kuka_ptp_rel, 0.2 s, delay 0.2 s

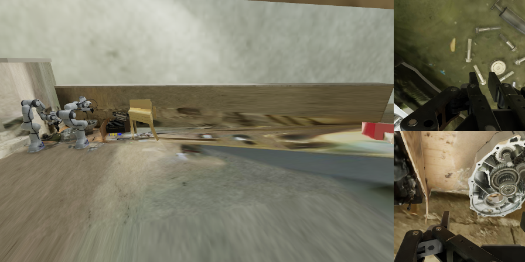R joints -3 -63 -8 -160 -4 127 -8, 352 -363 418, 51 -1 -86, 1 100 -1, 88. L joints -17 6 8 -144 1 150 36, 465 232 102, 0 2 -100, 73 68 1, 19. Camera -2819 -1555 1229, 92 -17 -36, -19 -98 0

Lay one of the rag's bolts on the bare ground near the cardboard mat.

L: PTP_REL {A1 0.00, A2 0.12, A3 0.02, A4 -0.28, A5 0.06, A6 0.64, A7 -0.22}
L: GRIP(19.8)
